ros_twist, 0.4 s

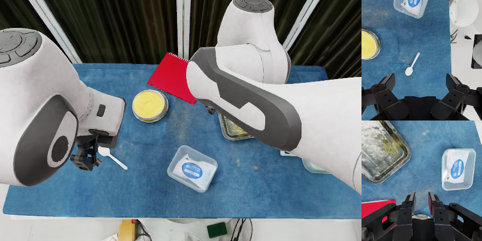R 500 -31 223, -12 7 -99, -90 40 14, 22. L 330 237 313, -2 -1 -100, -100 4 2, 85. Camera 181 35 842, 39 4 -92, 10 -100 0

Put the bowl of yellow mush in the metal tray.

right_twist: {linear: {x: 0.150, y: 0.196, z: -0.091}, angular: {x: 0.06, y: 0.13, z: -0.37}}
right_gripper: {position: 0.022}
left_twist: {linear: {x: 0.000, y: 0.000, z: 0.000}, angular: {x: 0.00, y: 0.00, z: 0.00}}
left_gripper: {position: 0.085}
